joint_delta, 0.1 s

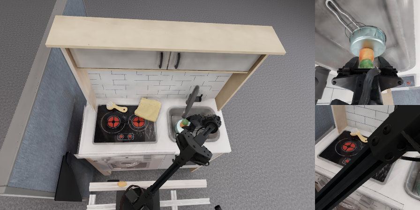R joints -47 44 -9 35 71 -125, 326 -219 3, 27 50 -82, -88 48 1, 47. Camera 1 0 764, 48 -9 -87, -2 -100 9

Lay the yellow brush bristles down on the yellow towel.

R498497494496505503501
